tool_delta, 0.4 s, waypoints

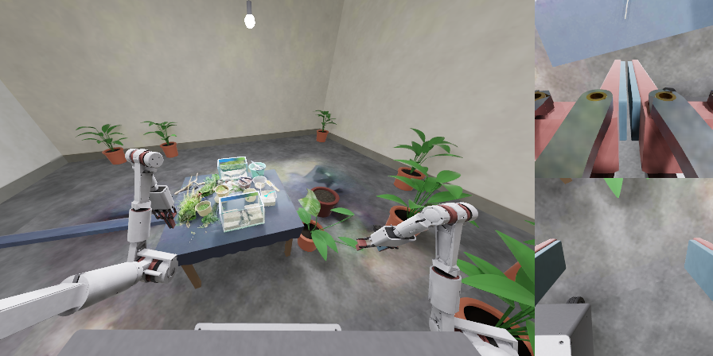R 411 580 354, -1 95 31, 100 2 -3, 78. L -407 513 422, -1 100 1, 100 1 1, 2. Base. Camera 716, 0 55 84, 100 0 0

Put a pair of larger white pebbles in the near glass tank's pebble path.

R500500500 L500500500500500500501 B520500483
